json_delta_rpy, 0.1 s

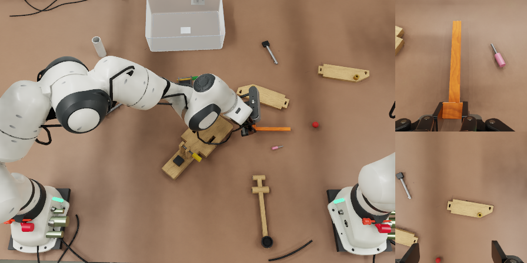R 589 -564 439, 5 -1 -100, 1 -100 1, 88. L 296 -209 38, -2 -50 -86, -100 0 2, 26. Camera -239 -15 1154, 42 1 -91, 0 -100 -1

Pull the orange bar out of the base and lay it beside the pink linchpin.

{"right": {"grip": 1.00}, "left": {"position": {"x": 0.0, "y": -0.1, "z": -0.9}, "grip": 0.00}}
